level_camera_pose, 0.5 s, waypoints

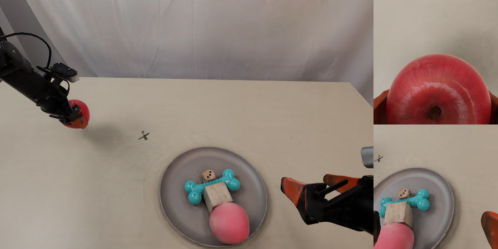R 214 316 180, -33 57 75, 94 25 22, 100. L -311 421 441, 21 94 28, 79 1 -61, 76. Camera 499, 1 71 70, 100 -2 0
R554579295467557575594525522100 L422605360521594528579501439076

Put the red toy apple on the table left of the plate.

R537585289474587541596520520100 L418616361521594526578500438036
